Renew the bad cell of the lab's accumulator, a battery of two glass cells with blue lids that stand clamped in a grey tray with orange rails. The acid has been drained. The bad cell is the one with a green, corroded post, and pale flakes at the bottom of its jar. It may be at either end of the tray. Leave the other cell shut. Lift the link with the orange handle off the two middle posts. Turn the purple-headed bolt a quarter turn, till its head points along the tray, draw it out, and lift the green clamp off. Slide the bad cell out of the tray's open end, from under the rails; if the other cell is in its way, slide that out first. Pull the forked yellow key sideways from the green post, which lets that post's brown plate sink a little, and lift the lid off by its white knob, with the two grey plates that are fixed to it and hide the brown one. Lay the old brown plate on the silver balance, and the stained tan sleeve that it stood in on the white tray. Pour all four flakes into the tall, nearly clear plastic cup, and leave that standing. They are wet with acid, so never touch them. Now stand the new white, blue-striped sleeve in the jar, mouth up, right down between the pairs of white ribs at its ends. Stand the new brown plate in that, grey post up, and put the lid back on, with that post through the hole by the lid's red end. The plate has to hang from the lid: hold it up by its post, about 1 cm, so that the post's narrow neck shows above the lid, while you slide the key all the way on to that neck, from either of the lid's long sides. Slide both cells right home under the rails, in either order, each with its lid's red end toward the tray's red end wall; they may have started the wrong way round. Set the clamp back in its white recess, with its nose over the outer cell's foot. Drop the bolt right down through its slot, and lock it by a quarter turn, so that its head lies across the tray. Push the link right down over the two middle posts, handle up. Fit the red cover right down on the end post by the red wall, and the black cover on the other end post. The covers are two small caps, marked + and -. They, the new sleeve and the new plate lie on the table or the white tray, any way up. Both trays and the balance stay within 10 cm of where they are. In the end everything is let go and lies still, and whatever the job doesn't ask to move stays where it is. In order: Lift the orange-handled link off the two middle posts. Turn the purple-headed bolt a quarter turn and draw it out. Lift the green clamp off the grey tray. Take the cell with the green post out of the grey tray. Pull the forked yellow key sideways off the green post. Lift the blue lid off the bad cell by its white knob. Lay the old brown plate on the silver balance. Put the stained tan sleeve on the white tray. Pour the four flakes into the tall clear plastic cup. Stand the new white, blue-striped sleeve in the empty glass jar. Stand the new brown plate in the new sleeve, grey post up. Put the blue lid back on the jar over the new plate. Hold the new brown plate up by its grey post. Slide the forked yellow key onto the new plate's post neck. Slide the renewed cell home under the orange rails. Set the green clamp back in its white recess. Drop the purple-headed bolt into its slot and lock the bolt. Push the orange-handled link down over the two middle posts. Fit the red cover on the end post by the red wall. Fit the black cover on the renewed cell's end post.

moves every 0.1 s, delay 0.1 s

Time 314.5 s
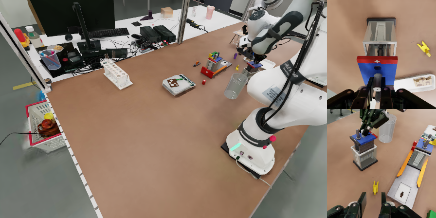C549 R679621537473567431405493531030e779511521 L673629475553582521457504590016e627506366

L501499504
L501499504
L501499503
L501499503
L501500502
hold
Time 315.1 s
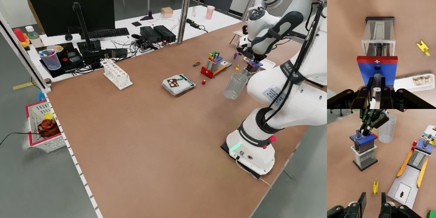C549 R679621537473567431405493531030e779511521 L673629476553582522457503590016e627506366

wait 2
L501501501
L502501502501500499490
L502503502
L501505501
L501506501
L500506501
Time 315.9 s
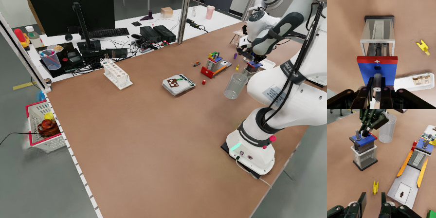C549 R679621537473567431405493531030e779511521 L674630476554581523457503590016e628507367

L500507502
L500508502
L500509502
L500510501
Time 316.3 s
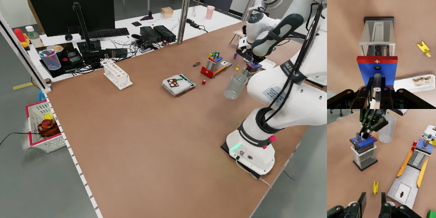C549 R679621537473567431405493531030e779511521 L674632476554581523457503590016e629507368

L500507501
L500507501
L500507502
L500506501
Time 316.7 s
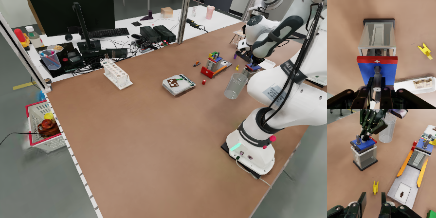C549 R679621537473567431405493531030e779511521 L674635476554581523457503590016e630508370

L500507501
L500507501
L500506501
L500506501
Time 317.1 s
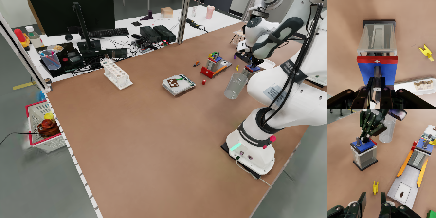C549 R679621537473567431405493531030e779511521 L674637476554581523457503590016e631509371

L500507501
L500506501
L499506500
L499506499
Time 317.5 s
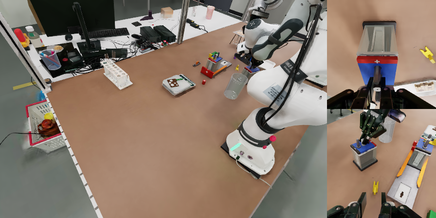C549 R679621537473567431405493531030e779511521 L674638476554581523457503590016e632510372

L499505499
L499505498
L499505498
L499505498
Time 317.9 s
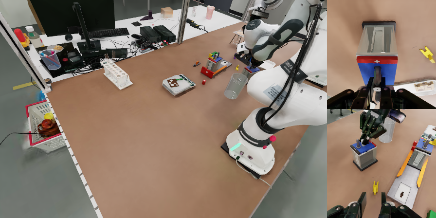C549 R679621537473567431405493531030e779511521 L675639476554581523457503590016e632510372

L499505498
L499505498
L499505498
L499505498
L499505498499501500514
L499505498499501500511
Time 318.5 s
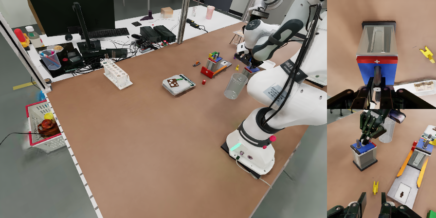C549 R679621537473567431405493531030e779511521 L675639476554581523457503590016e632510372

L499505498499501500511
L499504498
L499502499
hold
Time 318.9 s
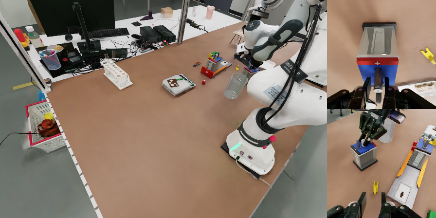C549 R679621537473567431405493531030e779511521 L674640476554581523458503591027e632510373

hold
hold
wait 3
L497499497
L493497496
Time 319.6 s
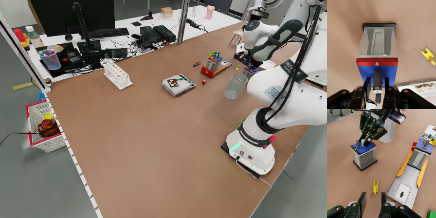C549 R679621537473567431405493531030e779511521 L674640476554581522458503591027e632510373

L493497496
L492496494500500501500
L491496492
L490495491500501502500
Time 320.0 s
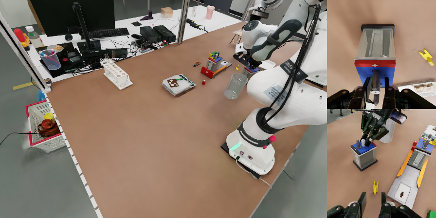C549 R679621537473567431405493531030e779511521 L673640476554581523457503590027e631510373

L490495490
L489494489501501503500
L488493487501502503500
L489493488501501503500
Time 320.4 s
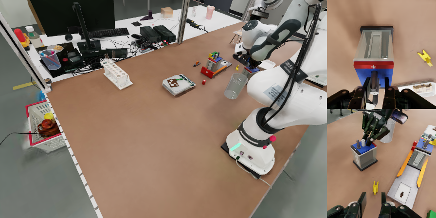C549 R679621537473567431405493531030e779511521 L672640476554581523458503591027e631510373

L491493489501501503500
L492494490
L493496490
L493496491
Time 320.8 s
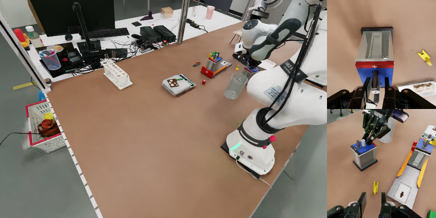C549 R679621537473567431405493531030e779511521 L671639476554581523458502591027e630509372

L493497491
L493497491
L493497491
L493496492
L493496492
L493496492
L493496492
L493496492
L494496492
L497497494
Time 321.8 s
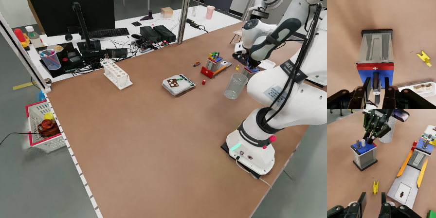C549 R679621537473567431405493531030e779511521 L669638475553582523459501591027e629509371

L499498496
L501500498
hold
hold
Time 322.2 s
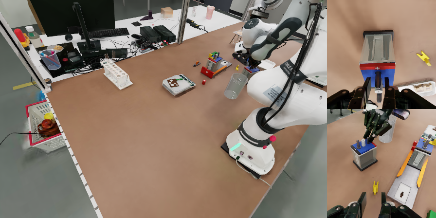C549 R679621537473567431405493531030e779511521 L669638474553582523459501591027e629508370

hold
L501501499499499501473
L501501500499499500473
L500501500499499500475
L500501500499499500485
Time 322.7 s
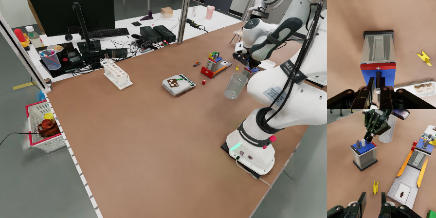C549 R679621537473567431405493531030e779511521 L669638473552582523459500591011e629508369

L500501500499499500489
L500501500499499500489
L500501500499499500489
hold
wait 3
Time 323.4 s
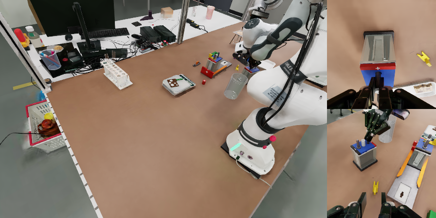C549 R679621537473567431405493531030e779511521 L669638473552582523459501591011e629508369

L500499500
L500497500
L500495500
L501492500
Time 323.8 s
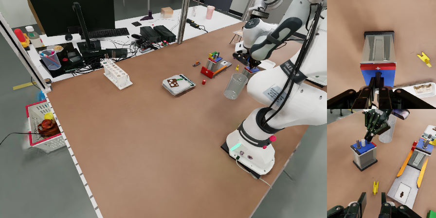C549 R679621537473567431405493531030e779511521 L669638473552583523458501591011e629508369

L501491501
L501489501
L501491501
L501492501
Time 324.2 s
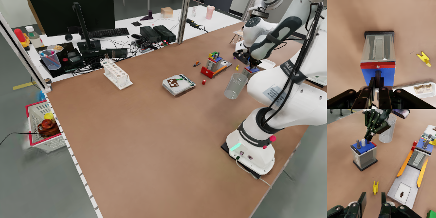C549 R679621537473567431405493531030e779511521 L669637473551583522458501591011e628508369

L501494500
L501495500
L501495500
L501495500
L501495500
L501495500
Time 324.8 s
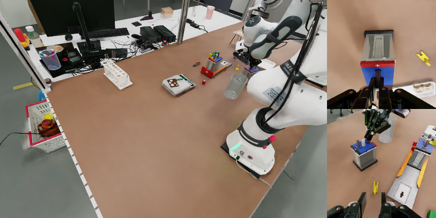C549 R679621537473567431405493531030e779511521 L669636474551583523458501591011e628507368

L501496500
L501498500
hold
hold
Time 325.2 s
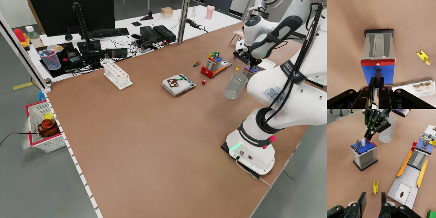C549 R679621537473567431405493531030e778512521 L669635473552582523458501591011e628507368

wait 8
R500511497501500499500
R499523494501501498500
R498537490502502497500
R496547486502503496500
R495543487502503497500
R493544486501504497500
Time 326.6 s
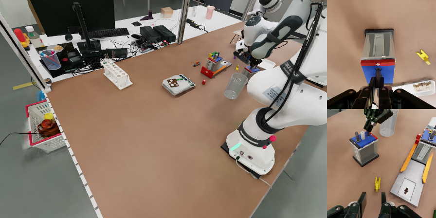C549 R680632534475571434405497532030e775513520 L669635473552582523458501591011e628507368

R492543486501504497500
R492542487501504498500
R491541486501504498500
R490537486500504499500
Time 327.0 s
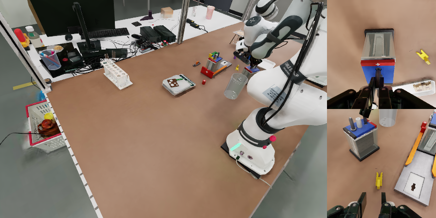C549 R679643530476573436406499534030e770516520 L669635473552582523458501591011e628507368

R490532487500503499500
R491527489
R492519493
R491515494
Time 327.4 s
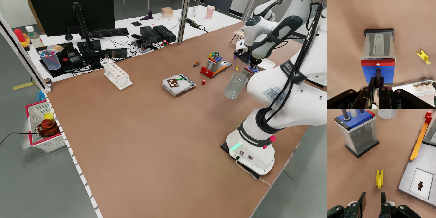C549 R678653526477575438407502536030e766520519 L669635473552582523458501591011e628507368

R490512494
R489512494
R489512494
R489512494500501502500
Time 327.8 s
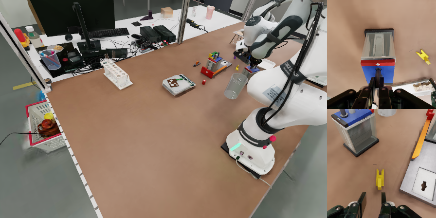C549 R678655525477575438407502537030e764521519 L669635473552582523458501591011e628507368

R489512494
R489512494
R490509495
R490507497
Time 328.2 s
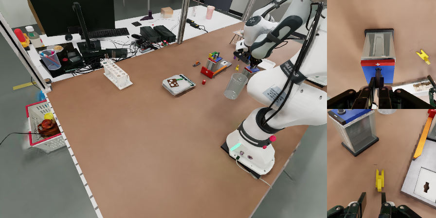C549 R677657523478576439407502537030e763522518 L669635473552582523458501591011e628507368

R491505499499501503500
R491504500499501503500
R491504500498501503500
R491504499498501503500
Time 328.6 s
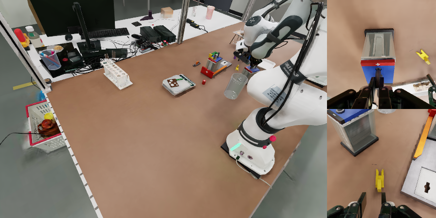C549 R677658523477576439407502537030e763522518 L669635473552582523458501591011e628507368

R491504499
R492504499
R492503500
R492503500
R492503500
R492503500
R492503500
